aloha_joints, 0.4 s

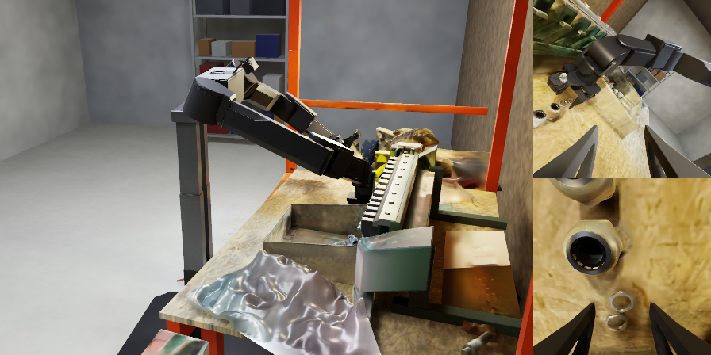R joints -65 1 101 -46 -67 25 62, 609 21 25, 0 1 -100, 97 -23 0, 52. L joints 45 -51 -78 62 120 -72 -32, 528 223 197, 10 -99 0, -71 -8 70, 45. Torso joints 37. Base. Camera 533 -1683 797, -15 93 -34, 99 16 0
[0.789, -0.897, -1.368, 1.080, 2.086, -1.263, -0.563, 0.45, -1.143, 0.024, 1.756, -0.796, -1.168, 0.434, 1.082, 0.52, 0.037, 0.000, 0.000, 0.000]

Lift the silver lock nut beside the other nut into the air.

[0.789, -0.897, -1.368, 1.080, 2.086, -1.263, -0.563, 0.45, -1.129, 0.011, 1.764, -0.761, -1.158, 0.446, 1.062, 0.52, 0.037, 0.000, 0.000, -0.001]
